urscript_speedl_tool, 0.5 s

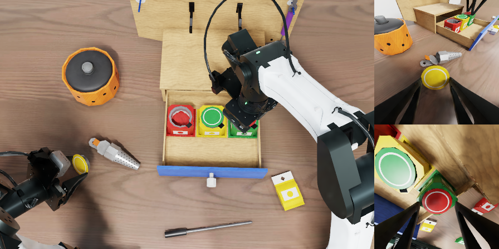R 123 841 333, 1 100 -1, 73 0 68, 64. L -266 865 220, 63 50 60, 69 0 -72, 51. Camera 915, -2 94 35, 100 2 0

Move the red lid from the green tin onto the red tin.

speedl(in_tool([0.000, -0.001, 0.000, 0.00, 0.01, 0.00]), a=5) # right
rq_move(124) # right
speedl(in_tool([0.000, 0.000, 0.000, 0.00, 0.00, 0.00]), a=5) # left
rq_move(123) # left
